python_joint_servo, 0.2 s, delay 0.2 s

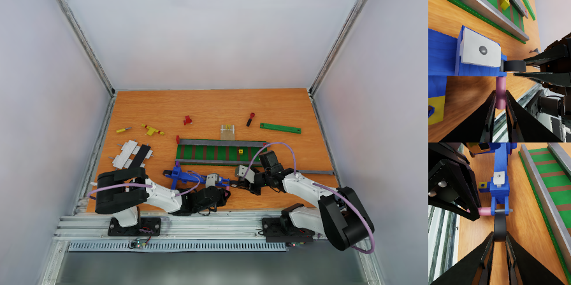R joints 24 67 20 -14 -37 -46, 166 -119 45, 10 71 -70, 99 -16 -2, 16. L joints -78 96 30 26 -16 -72, 125 -61 39, 42 -67 -62, -14 -72 68, 13. Camera -173 -9 944, 52 0 -85, 0 -100 0
right.servo_j([0.418, 1.162, 0.345, -0.247, -0.648, -0.809])
right.gripper.move(0.016)
left.servo_j([-1.359, 1.676, 0.527, 0.457, -0.284, -1.255])
left.gripper.move(0.013)

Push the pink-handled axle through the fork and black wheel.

right.servo_j([0.431, 1.167, 0.350, -0.229, -0.610, -0.791])
right.gripper.move(0.000)
left.servo_j([-1.353, 1.676, 0.522, 0.459, -0.264, -1.246])
left.gripper.move(0.003)
